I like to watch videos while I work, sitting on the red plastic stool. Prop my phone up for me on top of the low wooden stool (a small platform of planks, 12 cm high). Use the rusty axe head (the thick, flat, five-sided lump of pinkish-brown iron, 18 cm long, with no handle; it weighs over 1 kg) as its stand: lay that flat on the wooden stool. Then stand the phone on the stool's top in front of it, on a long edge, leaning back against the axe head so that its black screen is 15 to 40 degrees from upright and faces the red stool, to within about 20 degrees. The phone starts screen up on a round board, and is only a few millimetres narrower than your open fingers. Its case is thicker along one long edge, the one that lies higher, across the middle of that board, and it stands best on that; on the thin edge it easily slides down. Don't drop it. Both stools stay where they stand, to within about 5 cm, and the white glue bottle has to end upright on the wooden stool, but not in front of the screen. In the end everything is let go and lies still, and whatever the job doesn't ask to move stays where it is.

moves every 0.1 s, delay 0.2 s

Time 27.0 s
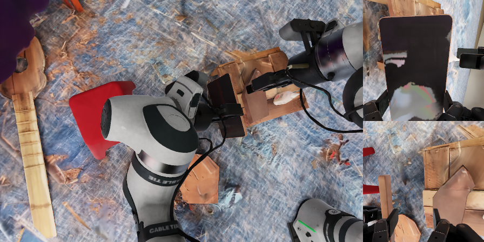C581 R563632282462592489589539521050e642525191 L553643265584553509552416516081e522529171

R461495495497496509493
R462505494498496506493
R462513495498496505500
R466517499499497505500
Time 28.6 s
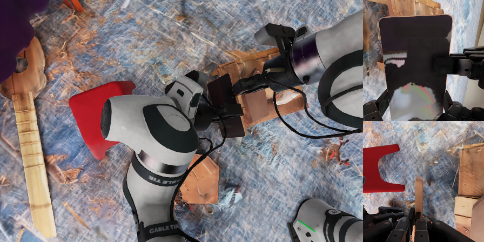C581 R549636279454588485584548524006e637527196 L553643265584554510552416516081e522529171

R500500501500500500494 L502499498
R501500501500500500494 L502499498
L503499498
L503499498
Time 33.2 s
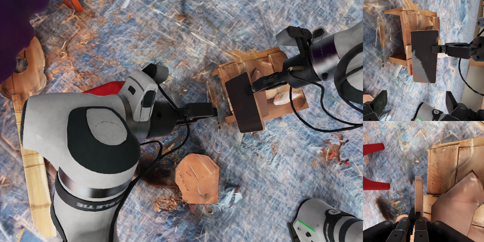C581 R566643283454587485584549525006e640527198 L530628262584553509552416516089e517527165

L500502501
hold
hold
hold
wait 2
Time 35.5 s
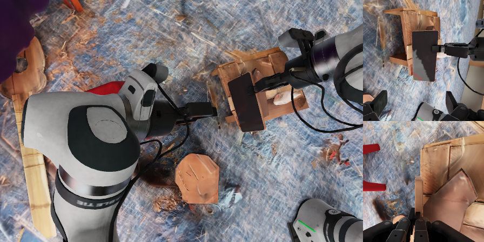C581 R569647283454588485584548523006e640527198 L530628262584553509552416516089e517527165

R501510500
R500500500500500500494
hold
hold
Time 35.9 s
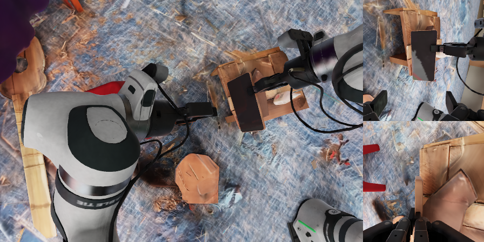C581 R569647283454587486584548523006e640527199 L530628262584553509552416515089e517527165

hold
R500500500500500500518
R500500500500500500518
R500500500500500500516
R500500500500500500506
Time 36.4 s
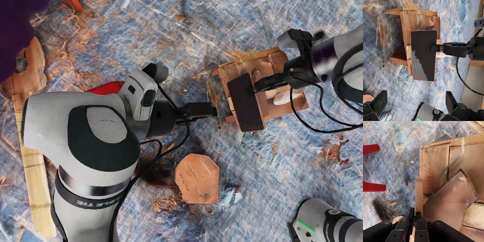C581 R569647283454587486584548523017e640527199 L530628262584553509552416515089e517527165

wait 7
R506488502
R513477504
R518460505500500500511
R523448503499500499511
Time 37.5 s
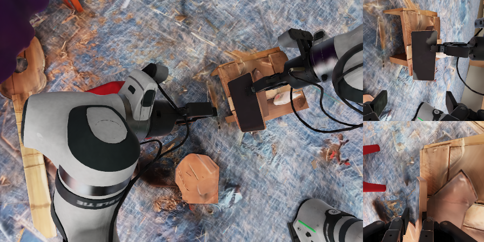C581 R569646284453587486584549523024e641527197 L530628262584553509552416515089e517527165

R523446501499500498523
R520449498498500498515
R514467496498500497514
R511483495498500497500
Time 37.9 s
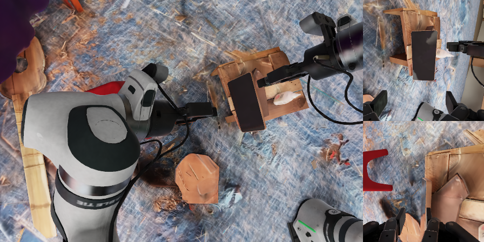C581 R573629287451586487583550524048e644525192 L530628262584553509552416515089e517527165

R509496496498500497500
R508502496497500497500
R508503496497500497500
R508503497497500497500
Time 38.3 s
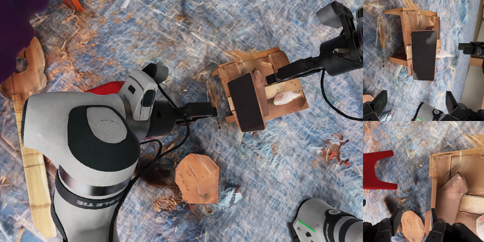C581 R574626286451586487583550525050e646524190 L530628262584553509552416515089e517527165

R507502498498500497500
R504501499
hold
hold
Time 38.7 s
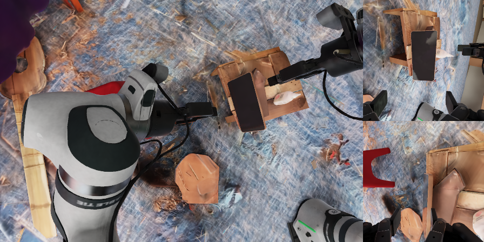C581 R576627285454587486584548524050e646524190 L530628263584553509552416515089e517527165

R498499501
R498499501
hold
hold
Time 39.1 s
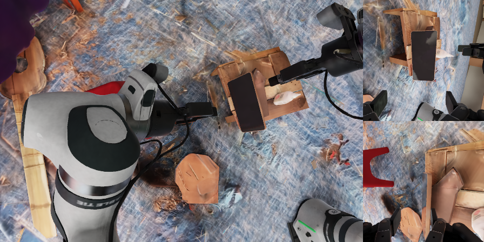C581 R576626285454588486584548524050e646524190 L530628263584553509552416515089e517527165

hold
hold
hold
hold
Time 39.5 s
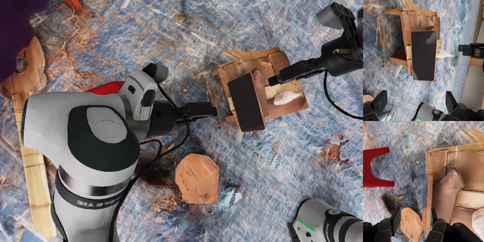C581 R576626285454588486584548524050e646524190 L530628263584553509552416515089e517527165

hold
hold
hold
hold
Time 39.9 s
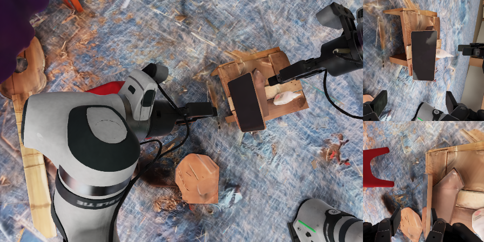C581 R576626286454588486584548524050e646524190 L530628262584553509552416515089e517527165

hold
hold
hold
hold
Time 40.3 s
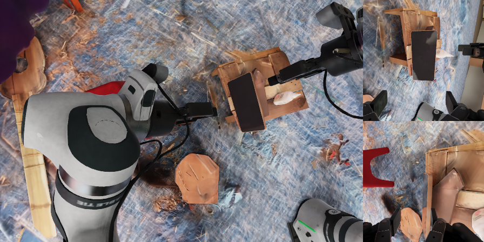C581 R576626286454588486584548524050e646524190 L530628262584553509552416516089e517527165

hold
hold
hold
hold
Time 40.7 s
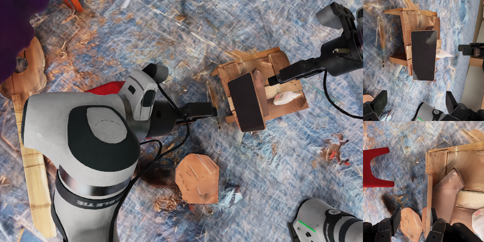C581 R576626286454588486584548524050e646524190 L530628262584553509552416516089e517527165

done
